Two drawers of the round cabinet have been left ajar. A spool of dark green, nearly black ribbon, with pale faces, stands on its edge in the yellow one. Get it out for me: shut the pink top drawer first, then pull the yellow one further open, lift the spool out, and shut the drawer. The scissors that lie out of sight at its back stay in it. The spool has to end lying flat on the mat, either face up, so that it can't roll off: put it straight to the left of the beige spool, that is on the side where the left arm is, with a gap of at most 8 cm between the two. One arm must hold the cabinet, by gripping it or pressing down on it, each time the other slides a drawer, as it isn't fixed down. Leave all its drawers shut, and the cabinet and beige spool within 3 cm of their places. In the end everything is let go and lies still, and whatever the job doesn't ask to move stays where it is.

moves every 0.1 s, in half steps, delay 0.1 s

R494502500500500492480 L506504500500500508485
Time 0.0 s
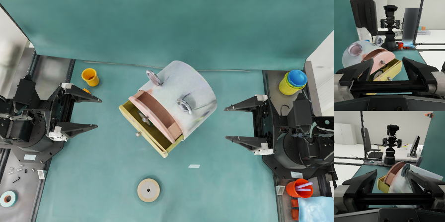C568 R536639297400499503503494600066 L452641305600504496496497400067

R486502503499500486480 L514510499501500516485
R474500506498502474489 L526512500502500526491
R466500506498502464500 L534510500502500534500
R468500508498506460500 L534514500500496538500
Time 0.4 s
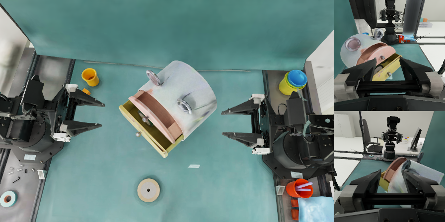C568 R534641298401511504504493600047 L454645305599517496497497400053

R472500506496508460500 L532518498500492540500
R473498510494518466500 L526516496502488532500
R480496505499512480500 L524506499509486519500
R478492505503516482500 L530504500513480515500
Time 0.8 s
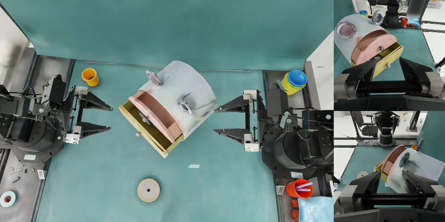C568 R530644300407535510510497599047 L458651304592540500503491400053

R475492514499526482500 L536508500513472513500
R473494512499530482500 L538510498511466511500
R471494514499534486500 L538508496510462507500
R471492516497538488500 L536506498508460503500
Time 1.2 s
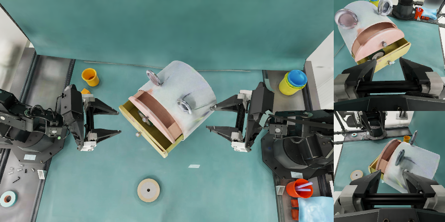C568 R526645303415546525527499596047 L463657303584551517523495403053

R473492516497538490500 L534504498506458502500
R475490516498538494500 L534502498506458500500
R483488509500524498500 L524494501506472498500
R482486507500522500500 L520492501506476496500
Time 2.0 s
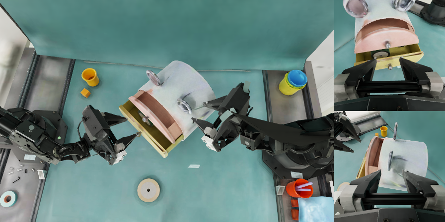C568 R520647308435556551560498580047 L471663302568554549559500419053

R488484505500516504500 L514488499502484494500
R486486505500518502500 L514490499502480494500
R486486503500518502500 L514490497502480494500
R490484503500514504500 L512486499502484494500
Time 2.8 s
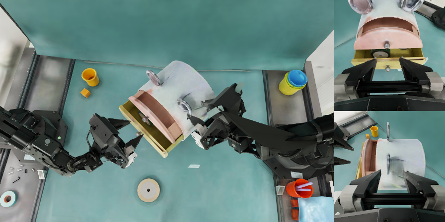C568 R518648309444557560572498570047 L474666302560553560570501429053

R498482496 L504480500
R498482496 L504478502
R498482496 L504478502
R496482496 L504478502
R498484496 L504478502
R498486498 L504478502
R498486498 L504478502
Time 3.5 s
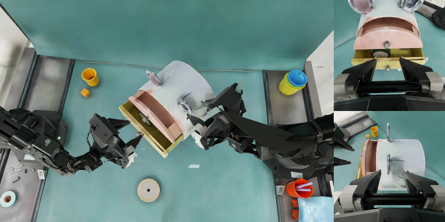C568 R518647309444557560572498570047 L474666302560553560570501429053

R498488500 L504478502
R498488500 L504478502
R498488500 L504478502
R498488500 L504478502
R498488500 L504478502
R498488498 L504478502
R500492498 L504478502
R500494498 L504478502
R502496500 L504478502
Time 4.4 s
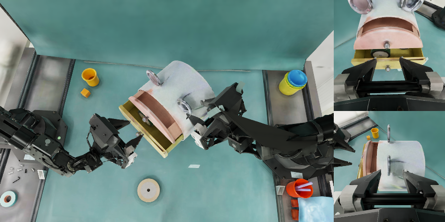C568 R517646309443556560572498570047 L474666302560553560570501429053

R502496500 L504478502
R502496500 L504478502
R502496500 L504478502
R502496500 L504478502
L504478502
L504478502
L504478502
L504478502
R490508507 L506480506
R481516513 L508482507
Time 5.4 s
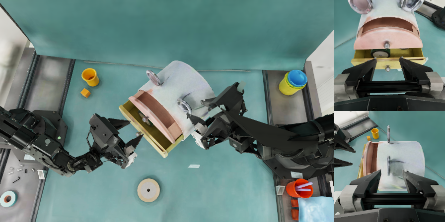C568 R517646309442556560571499570047 L474666302560553560570501429053

R463532524 L511482511
R452542537 L513482515
R466532530500500500460 L517484523
R483516517500500500460 L522486527502498494500
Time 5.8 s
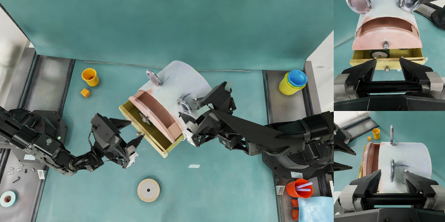C568 R512650313442556559571499571040 L475666302561553559570500428053

R494506506500500500468 L524488531502496494500
R498508504500502500487 L526486532502496494500
R498512502498502500491 L526486530502498494500
R498516502498500500491 L526486530502498494500
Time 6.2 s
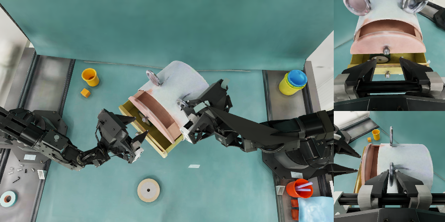C568 R510651314441555559571499571009 L478668306560553560571501429053

R500516502500500498491 L524482529502498494500
R500514502 L522480527
R502514504 L530476532
R502516502 L536476538
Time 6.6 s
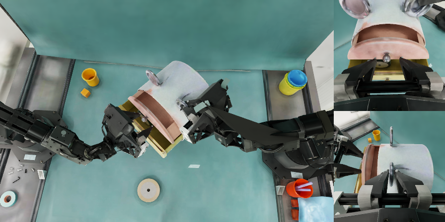C568 R510651314441555559571500571009 L481669310560553560571500430053

R502514504 L541476546
R502514502 L543476547
R502514504 L539474546
R502514502 L533472540504498496500
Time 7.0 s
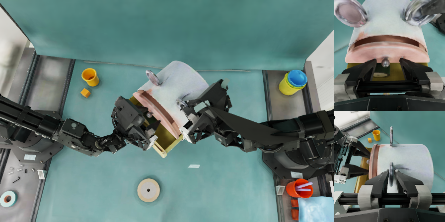C568 R510651314441555559571500571009 L488670315560553560571499430052

R502514504 L522472529504500496500
R502514502 L511472519504498494500
R500514500 L507470522504496494500
R500514500 L507472524504496494500
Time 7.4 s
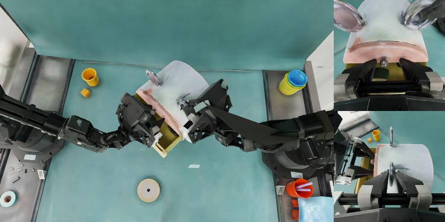C568 R510651314441555559571500570009 L490670317560554559570500429052

R500516500 L493470508504496494500
R500516500 L476470494504496494500
R500516500 L456472473504496494500
R500516500 L445470451502500492500
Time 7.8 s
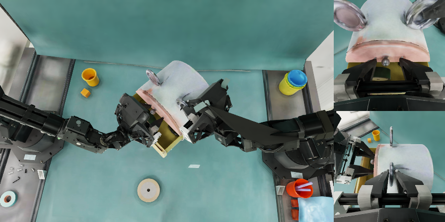C568 R510651314441555560571500570009 L488670316559553561571501430052

R500516500 L438472442502500494500
R502514500 L458474465
R504512502 L458480469
R504514502 L450490465
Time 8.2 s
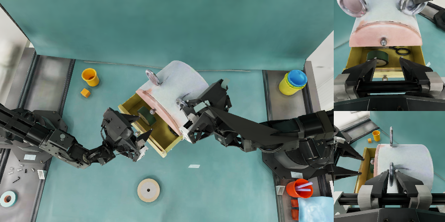C568 R510651314441554560571500570009 L480669307560553560571500430052

R504514502 L441492454
R504512502 L458514467
R502514502 L477532489
R502514502 L490538505
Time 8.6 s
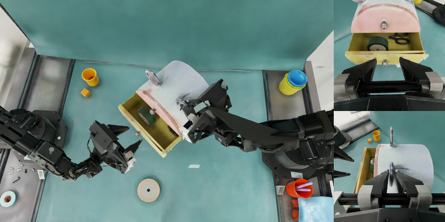C568 R510651314441554560571500571009 L472673299560553560571499430052

R504514500 L496522506
R504514500 L503514510
R504514500 L507512512
R504514500 L507514514
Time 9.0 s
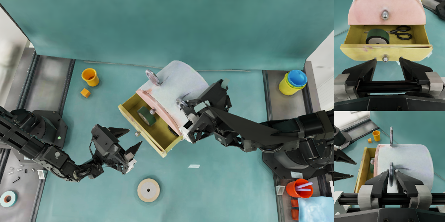C568 R510651314441554560571500571009 L472679299560553560572499430052

R504514500 L505510516
R504514500 L505506518
R504514500 L505504516
R504514500 L505504516
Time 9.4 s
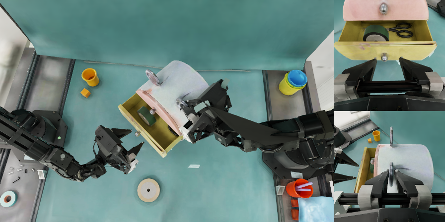C568 R510651314441554560571500571009 L473683300560553560571499430052

R504514500 L505502516
R504514500 L503500516
R504514500 L501496512
R504514500 L501490512
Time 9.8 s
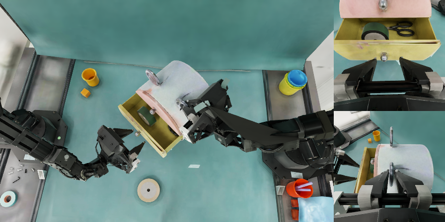C568 R510651314441554560571500571009 L473686301560553560571499430052

R504514500 L501488510
R504514500 L501486510
R504514500 L501486510
R504514500 L501486510
R504514500 L501486510
R504514500 L501486510
R504514500 L501488510
R504514500 L498490506
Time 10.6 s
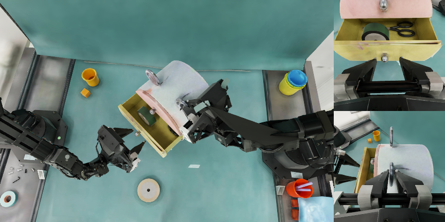C568 R510651314441554560571500571009 L474686302560552561571500430052

R504514500 L500492504
R504514500 L500490502
R504514500 L500492502
R504514500 L500492502
R504514500 L500492500
R504514500 L500492500
R504514500 L500492500
R504514500 L500492500
R504514500 L500492500
R504514500 L500492500
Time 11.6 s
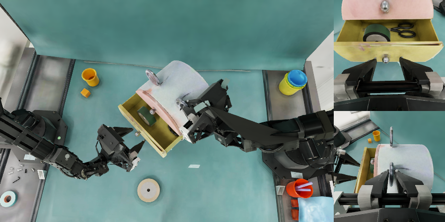C568 R510651314441554560571500571009 L473685302560552561572500430052

R504514500 L500496500
R504514500
R504514500
R504514500
R504514500 L502500502500502500480
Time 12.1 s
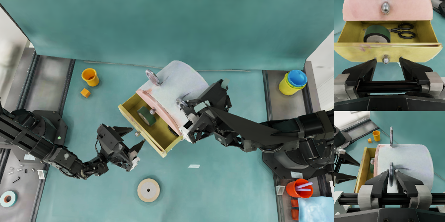C568 R510651314441554560571500571009 L473685302560551561572499430052

R504514500 L502502506500502500480
R504514500 L507510514500502500488
R504514500 L511514519
R504514500 L509514515500502500467
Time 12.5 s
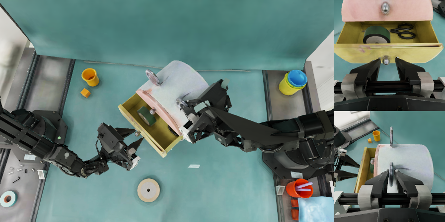C568 R510651314441554560571500571009 L474685303561551561571499429033

R504514500 L504512508500502502467
R504514500 L500510502500500502481
R504514500 L500510498500502502485
R502512500 L500510498500502502485
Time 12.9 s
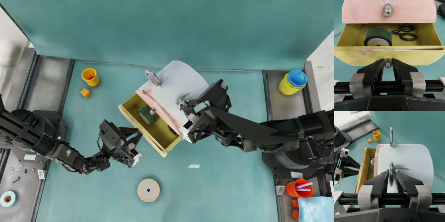C568 R510651314441554560571500571009 L475685305561551561571498429015

R502512500 L500510498500502502485
R502512500 L500510498
R502512500 L500510498
R502512500 L493510490
R502512500 L487510485
R502512500 L472510472
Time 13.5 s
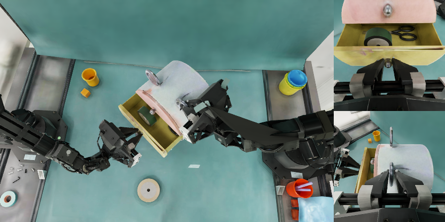C568 R510651314441554559571500571009 L475685305562550561571498429015

R504512502 L461510460
R504512502 L455510453
R504512502 L453510453
R504512502 L457510457
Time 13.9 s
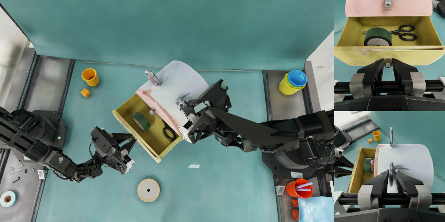C568 R510651314440554559571500571009 L469685299562550561571498429015

R504512502 L459510460
R504512502 L474510474
R504512502 L487508485
R504512502 L494508492500500504525
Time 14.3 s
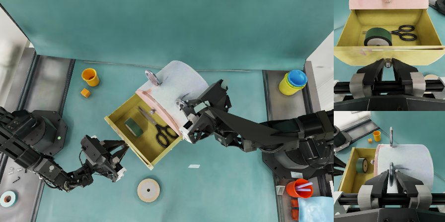C568 R510651314440554559570500571009 L464685295562550561571498429015

R504512502 L494510494498500504525
R504512502 L496508492500500502520
R504512502 L498506496
R504512502 L498506496
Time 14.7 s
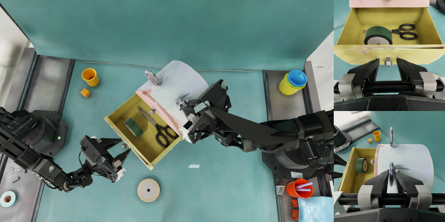C568 R510651314440554559570500571009 L463686294561551561571498430039

R504512502 L498508496
R504512502 L498508496
R504512502 L498492494500508506500
R504512502 L495478490501516510500
R504512502 L491450487501528516500
R504512502 L489434485499536520500
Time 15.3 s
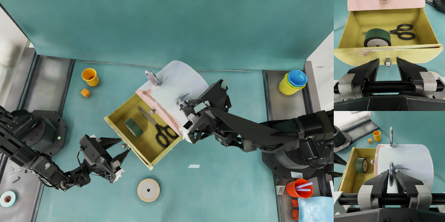C568 R510651314440554559570500571009 L463683293563553557567501425039

R504512502 L491438489497538520500
R504512502 L494450494497538520500
R504512502 L498466504497538520500
R504512502 L500476506497538520500
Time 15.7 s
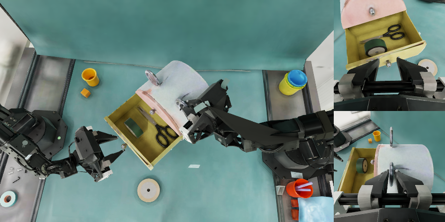C568 R510651314440554559570500571009 L462672292568561541545509411039

R504512502 L502484508497538520500
R504512502 L504490508497538520500
R504512502 L507492510497538520500
R504512502 L509496509495538520500
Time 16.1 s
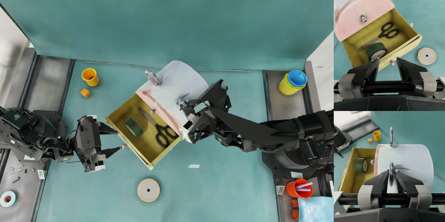C568 R510651314440554559570500571009 L461668294568569524520515403039

R504512502 L511494509493536520500
R504512502 L514490507491536519500
R504512502 L518486507491536517500
R504512502 L520486507491534515500
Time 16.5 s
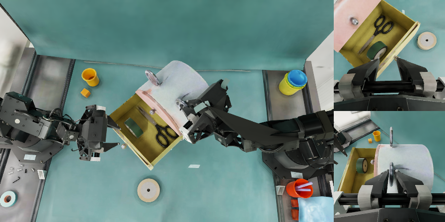C568 R510651314440554559570500571009 L461669297560579509492517402039

R504512502 L521486509491534515500
R504512502 L521490509491534517500
R504512502 L521492511491534519500
R504512502 L523490511491534519500
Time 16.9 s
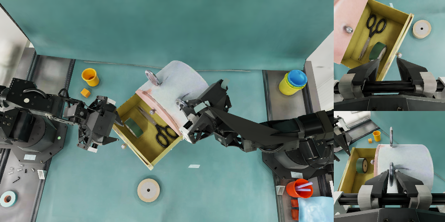C568 R510651314440554559570500571009 L461668300551586495467514407039

R504512502 L523492513491534519500
R504512502 L523490513493536518500
R504512502 L523494515493536518500
R504512502 L523496517495536516500
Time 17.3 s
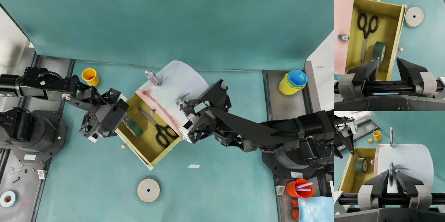C568 R510651314440554559570500571009 L462668303536592483444507418039

R504512502 L525502514495524510500
R504512502 L527506510494512504500
R504512502 L526508506496504500500
R504512502 L526506504496504498500
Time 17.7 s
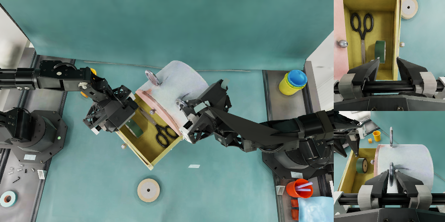C568 R510651314440554559570500571009 L464669306525594478432501426039

R504512502 L524506505
R504512502 L524506506496502498500
R504512502 L524506506496504498500
R504512502 L524502503
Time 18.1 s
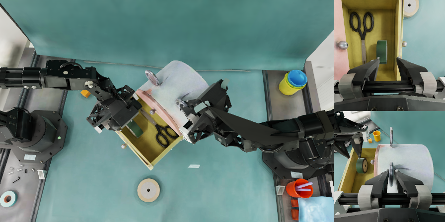C568 R510651314440554559570500571009 L465671308523595477430499428039

R504512502 L520496501
R504512502 L518494497
R504512502 L518494497
R504512502 L518494499
R504512502 L518494499
R504512502 L518494499
R504512502 L518494499
R504512502 L518494497
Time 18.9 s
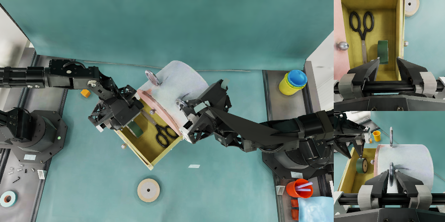C568 R510651314440554559570500571009 L466672308522595476430499429039

R504512502 L514496499
R504512502 L508496500
R504512502 L508498500
R504512502 L508498500
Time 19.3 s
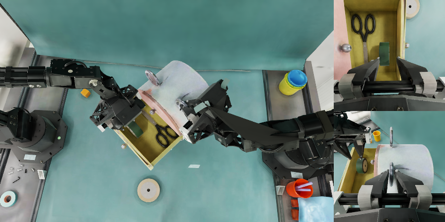C568 R510651314440554559570500571009 L467672308523594475430499429039

R504512502 L506498500
R504512502 L506498500
R504512502 L506498500
R504512502 L504496500
R504512502
R504512502
R504512502
R504512502 L506508502
R504512502 L510518503502504500500
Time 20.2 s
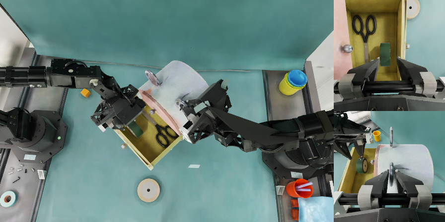C568 R510651314440554559570500571009 L467672308524594475430499429039

R504512502 L510538507500506500500
R504512502 L510552507500506500500
R504512502 L504558506
R504512502 L496556500
